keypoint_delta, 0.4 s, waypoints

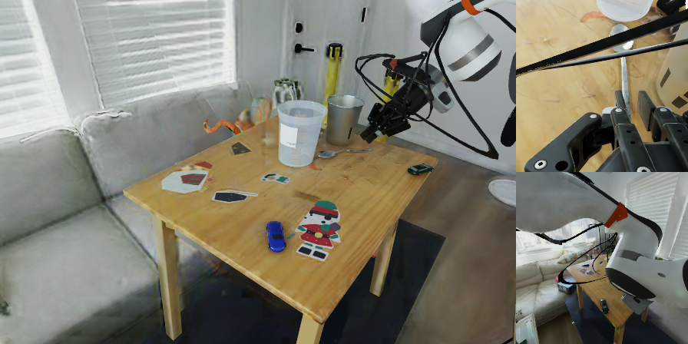R 294 374 799, -72 66 -21, -28 0 96, 20. Camera 420, 0 52 85, 100 0 0

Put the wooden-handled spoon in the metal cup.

R484529497499501504501501495
